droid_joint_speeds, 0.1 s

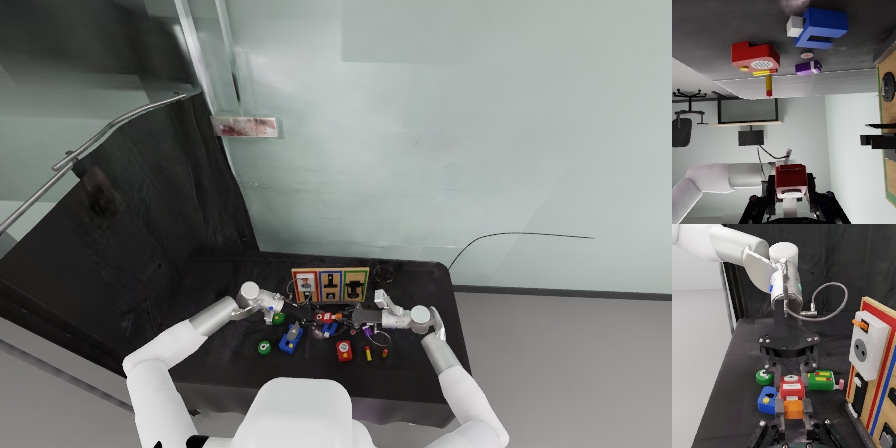R joints 35 44 -43 -82 45 -1 64, 433 -57 210, 5 99 -16, 100 -5 0, 17. L joints -66 44 81 -80 130 -2 55, 438 23 184, -4 -90 -43, 100 -4 0, 28. Camera -41 -64 1186, 67 5 -74, 8 -100 1

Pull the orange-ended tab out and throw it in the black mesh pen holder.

[0.00, 0.11, 0.06, -0.01, 0.07, 0.00, 0.10, 0.93, 0.00, 0.01, 0.00, -0.01, 0.01, -0.01, -0.01, 0.80]
